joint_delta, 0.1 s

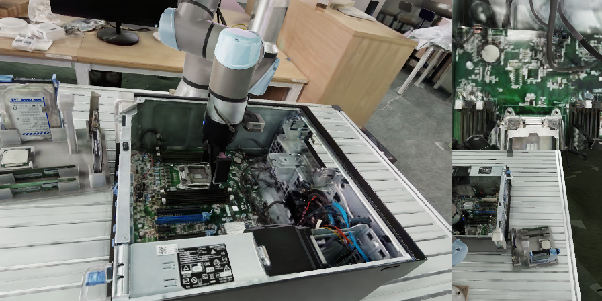R joints 60 -97 148 -146 -88 61, 339 -31 28, 8 0 -100, 100 -1 8, 87. Camera 763 -214 491, -70 34 -63, 25 94 23

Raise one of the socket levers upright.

R501485491522501501499
